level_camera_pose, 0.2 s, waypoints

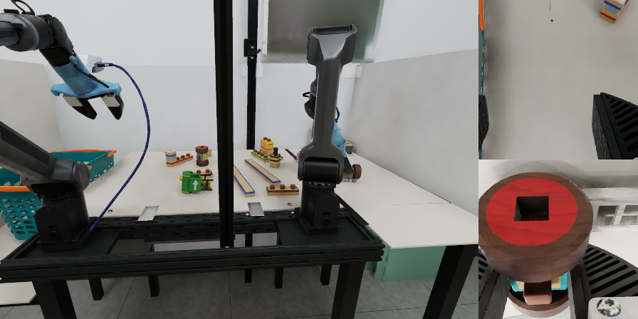R 374 276 753, 51 86 -3, 19 -8 98, 31. L -387 83 681, 1 75 66, 100 -1 -1, 59. Camera 318, 0 31 95, 100 0 0
R594569438551586497519492598031 L403521420501575566600499499059

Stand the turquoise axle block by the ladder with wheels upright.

R593571438550587497518493598000 L403521420501575566600499499060
